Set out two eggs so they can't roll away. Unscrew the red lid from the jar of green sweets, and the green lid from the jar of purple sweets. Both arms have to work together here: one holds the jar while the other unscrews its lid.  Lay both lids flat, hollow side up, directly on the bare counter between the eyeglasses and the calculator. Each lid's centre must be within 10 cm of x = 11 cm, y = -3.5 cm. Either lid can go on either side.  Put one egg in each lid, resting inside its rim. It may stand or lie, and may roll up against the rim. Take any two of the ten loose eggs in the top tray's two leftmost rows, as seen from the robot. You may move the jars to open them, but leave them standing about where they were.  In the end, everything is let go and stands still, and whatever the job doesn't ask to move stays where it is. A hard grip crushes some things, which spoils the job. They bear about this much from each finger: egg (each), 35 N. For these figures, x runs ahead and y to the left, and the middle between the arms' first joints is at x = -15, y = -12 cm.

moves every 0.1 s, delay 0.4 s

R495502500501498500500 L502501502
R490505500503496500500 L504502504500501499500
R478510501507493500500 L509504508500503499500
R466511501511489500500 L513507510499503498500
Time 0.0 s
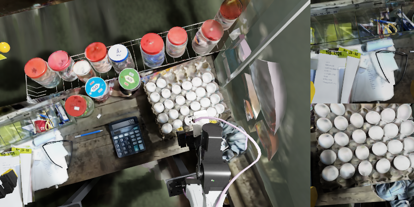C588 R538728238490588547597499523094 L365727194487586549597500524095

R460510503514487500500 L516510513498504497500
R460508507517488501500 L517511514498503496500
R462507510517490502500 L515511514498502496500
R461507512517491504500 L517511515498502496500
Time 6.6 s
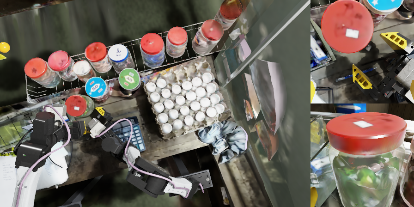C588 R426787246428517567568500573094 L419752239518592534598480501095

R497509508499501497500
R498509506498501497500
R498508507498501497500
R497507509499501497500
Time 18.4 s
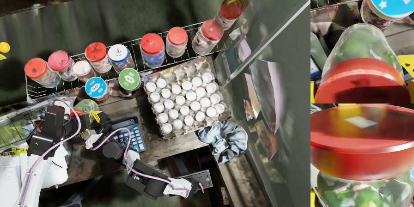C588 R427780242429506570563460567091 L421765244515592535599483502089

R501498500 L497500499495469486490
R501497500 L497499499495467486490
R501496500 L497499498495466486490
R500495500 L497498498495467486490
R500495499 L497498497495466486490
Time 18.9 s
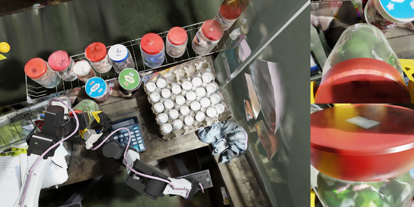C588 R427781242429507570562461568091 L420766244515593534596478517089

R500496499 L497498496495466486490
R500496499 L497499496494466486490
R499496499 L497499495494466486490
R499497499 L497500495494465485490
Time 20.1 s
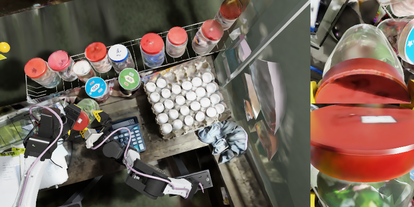C588 R427781243430506571564461567091 L419767243516592537545460580089

R497499495500497500490 L498495489494473489490
R496499495500496500490 L496485486495481493490
R496499495500496500490 L495476484496488496490
R497500496499497501490 L495478487497494498490
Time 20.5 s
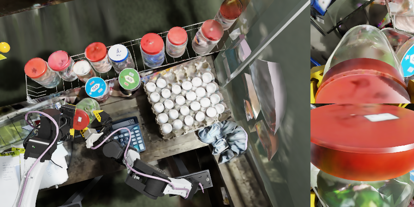C588 R428781243431506572565461565091 L419767243516591537513461591089

R498501497 L497479490499497498490
R499504498 L497483491
R500507499497500498490 L498485492
R500507500498500497490 L498485493
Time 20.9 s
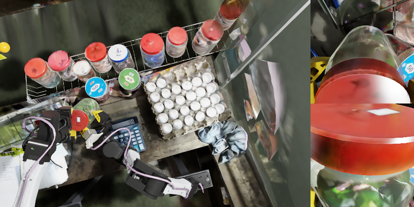C588 R427780243430505571564460566091 L418766241515592536495464593089

R501507500498500497490 L499485493
R502506501498501497490 L500486494
R503507503498502497490 L501487496
R503510504498502496490 L501490497
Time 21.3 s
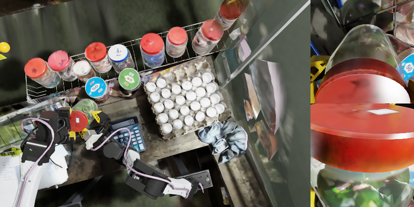C588 R427779242428503570563461567091 L417764240515592535494465594089

R504513504498502495490 L501494498
R504515504498502495490 L502496499
R504515505498503495490 L502496500
R504515505498503495490 L502496500
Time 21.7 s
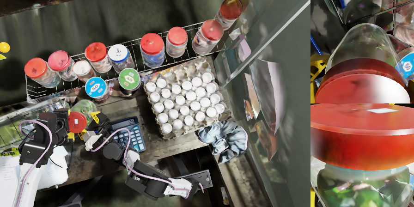C588 R426777241427502569563462568091 L417762239515592536492465593089

R504515505498503495490 L502496500
R504515504498502495490 L502497500
R504515504498502495490 L502497500
R504515503498502495490 L502498500
R503515502498502495490 L502498500
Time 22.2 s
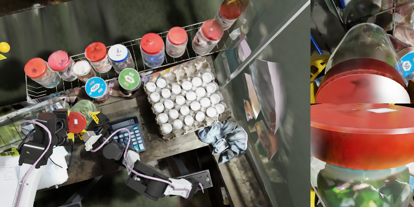C588 R426776241427501568563462568091 L417762239515592536492465593089

R503515502498501495490 L502502501
R503515502498501495490 L503505502
R502514501498501495490 L502505502
R502514501498501495490 L503508503
R502514501498501495490 L503511504
R502514501498501495490 L503514505
R502514501498501495490 L503514504
R499493498500499505490 L501519506500500501490
R496473499502499512490 L496525509501498504490
R497474500502499512490 L493526509502497505490
R497474500502499512490 L492526508503497506490
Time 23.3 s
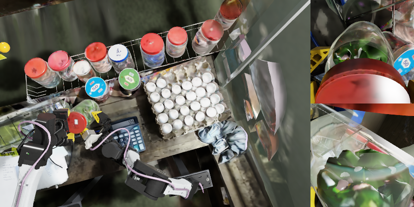C588 R427784242430512570560456567091 L418760238518592536492465593089

R497475500502499512490 L492523508503497506490
R497475499502499511490 L491521509502497506490
R497475500503499510490 L491521508501497506490
R498475501504500509490 L490523508500497506490
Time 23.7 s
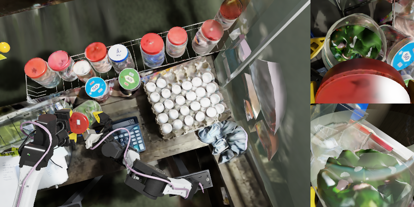C588 R428786242430515570559455568091 L420761238520590537492464593089

R498476501504500509490 L490523507499497506490
R499478501504500508490 L490520506499497506490
R499482501504500506490 L492515506499498505490
R499486501503500504490 L494514504499498504490
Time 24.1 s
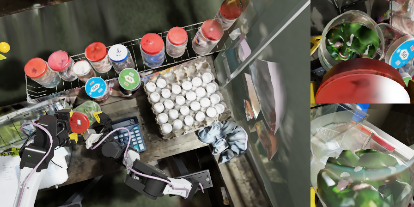C588 R427786241429514569559458569091 L420761239521589540492461592089

R500491501 L496512503498499502490
R500495500 L498510500
R499495500 L499507501
R498495498 L501504501
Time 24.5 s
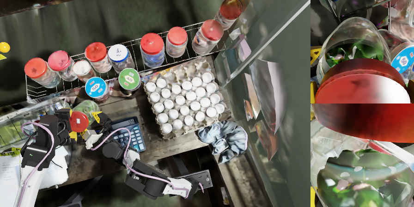C588 R427782241428508569561460568091 L419763240517589541492459591089

R497495497 L501502500
R497495497 L503500500
R497496497 L503499499
R498499498 L503498498
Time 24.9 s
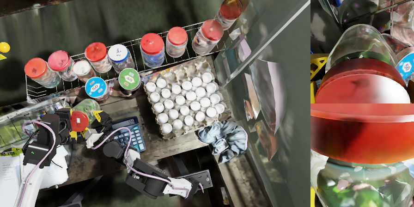C588 R428782243429507570563460567091 L418766240514590540492461592089

R498501499 L502498498
R498501499 L502498498
R499501498 L501498498
R499500499 L501498498
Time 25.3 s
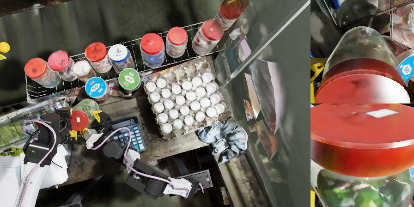C588 R427780243429506570563461567091 L418766241514591540492461592088

L501498498
L501498498
L501498499
L501498499
L501498499
L500498499502501498490
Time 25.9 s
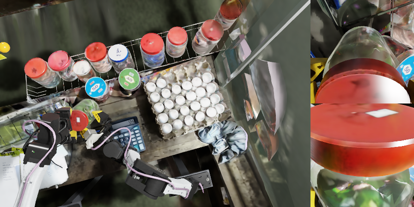C588 R427780242429506570563460567091 L418767240514591540491461592088

L499499499504501496490
L499498499504499496490
L499495499503498496490
R501498503 L500490498502495496490
R502500503 L500488497501493496490
R502500503 L499486495501492495490
R502501503 L499484494500491495490
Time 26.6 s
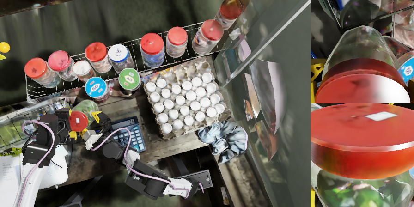C588 R427781241428507569561460568091 L417768240516590541490461591088

R502502503 L498481492500490495490
R502502503 L497479491500490495490
R501503502 L497482493500493496490
R501503502 L498485495501495498490
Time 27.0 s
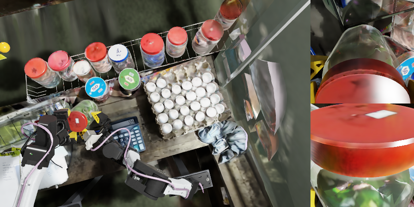C588 R426780241428506569562460568091 L417766239517589541482462591088

R501503502 L498488498501497499490
R501503502 L497489501502497500490
R500503501 L496489501503498501490
R500503501 L496489502503498501490
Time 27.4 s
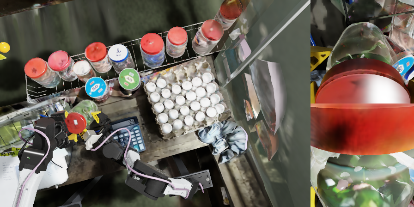C588 R426780241428506569562460568091 L417763237518589541475464590088

R500503500 L496490502503498501490
R500502500 L497491502503499501490
R500502500 L497495502
R500503501 L498498502
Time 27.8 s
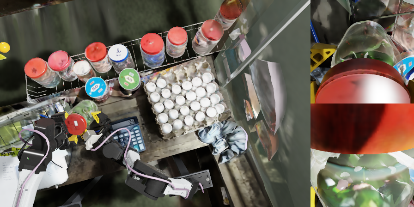C588 R426780241428506569562460568091 L417763236519590540473466590088

R500503501 L498501502
R500503500 L499501501
R500503500 L499501501
R500504500
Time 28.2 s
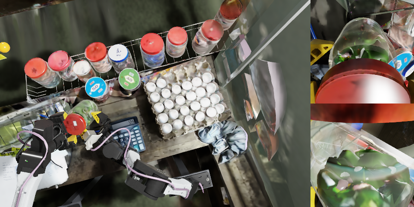C588 R426780241428506569562460568091 L417760236519589542473464589088

R501503500
R500503500
R500503500
R500503500
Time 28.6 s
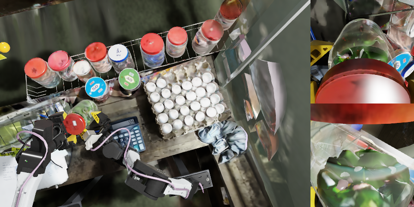C588 R426779241428505569562460568091 L417760236518589543473463589088

R500503500
R500503500
R501503500
R501503500
R500503500
R500502500
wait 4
L493497498501499499490
